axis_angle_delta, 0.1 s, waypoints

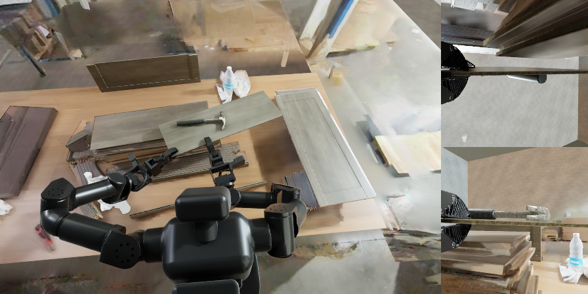R 538 -13 291, 96 27 -1, -2 0 -100, 6. L 479 147 298, 60 -80 1, -1 1 100, 6. Camera -175 -42 1289, 55 -3 -83, -8 -100 -2

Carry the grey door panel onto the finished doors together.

right position: -0.3 -4.0 0.0; rotation: 0.00 -0.10 -0.99 4.8; gripper: 0.0
left position: 0.7 -3.6 0.0; rotation: 0.05 0.07 -1.00 4.9; gripper: 0.0
